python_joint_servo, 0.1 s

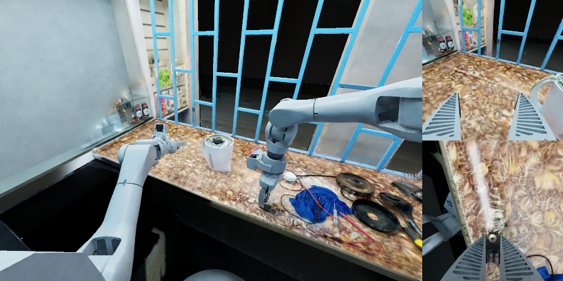R joints 6 -37 -109 -84 83 -71 9, 268 -196 32, -1 0 -100, 77 -64 -1, 25. L joints 68 0 -1 -101 -1 53 -1, 528 226 163, 90 -1 -44, 0 -100 2, 119. Base. Camera -224 23 614, 87 0 -50, 1 -100 0
right.servo_j([0.102, -0.643, -1.909, -1.468, 1.443, -1.233, 0.164])
right.gripper.move(0.025)
left.servo_j([1.189, -0.006, -0.013, -1.769, -0.012, 0.932, -0.011])
left.gripper.move(0.119)
base.move(0.000, 0.000, 0.000)

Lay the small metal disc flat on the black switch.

right.servo_j([0.102, -0.641, -1.909, -1.466, 1.440, -1.233, 0.180])
right.gripper.move(0.027)
